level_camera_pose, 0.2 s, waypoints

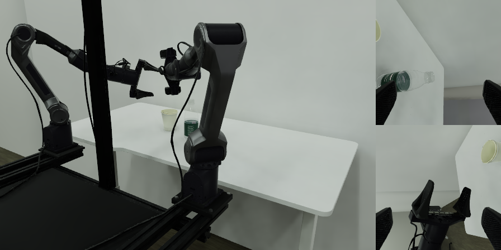R -72 176 1106, -31 19 93, 12 98 -17, 99. L -133 233 1226, 90 25 36, 32 -93 -15, 99. Camera 476, 0 32 95, 100 0 0
R482544526469519593512598483099 L467558556590525536532407485099

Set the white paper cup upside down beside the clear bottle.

R482544526470519593512598484100 L469563565580545540558425469100
